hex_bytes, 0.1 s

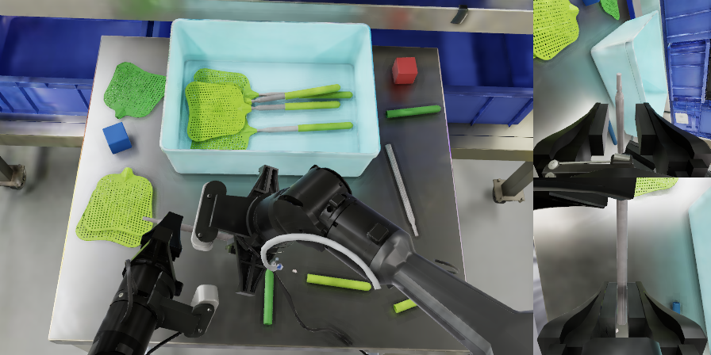R -17 730 239, -35 92 15, 18 -9 98, 8. L -102 713 244, 20 42 89, 27 -89 36, 27. Camera 842, 3 91 41, 100 -3 0

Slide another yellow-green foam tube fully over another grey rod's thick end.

800800800800800800FFF7FD80180A80380280AFFF
